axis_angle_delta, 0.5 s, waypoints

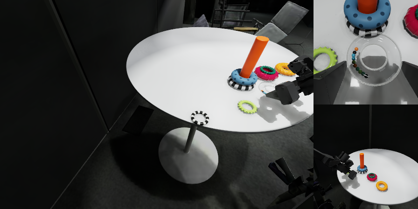R 456 -27 52, 62 2 -78, 4 -100 1, 78. Camera 275 527 407, 63 -29 -72, -43 -90 -1

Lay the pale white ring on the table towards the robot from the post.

position: 0.0 0.2 -1.8; rotation: -0.33 -0.45 0.83 0.4; gripper: 6.7
